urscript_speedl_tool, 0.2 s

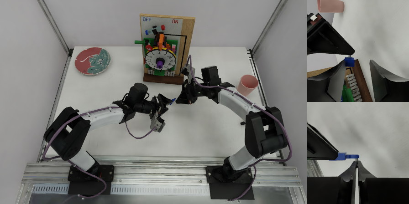R 110 827 481, -81 55 23, 51 46 73, 5. L 59 820 452, 91 42 4, -38 85 -37, 44. Camera 962, -1 87 50, 100 1 0

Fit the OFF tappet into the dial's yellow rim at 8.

speedl(in_tool([-0.001, 0.004, -0.003, -0.01, 0.01, -0.01]), a=5) # right
rq_move(255) # right
speedl(in_tool([0.000, 0.000, 0.023, 0.00, 0.00, 0.00]), a=5) # left
rq_move(130) # left
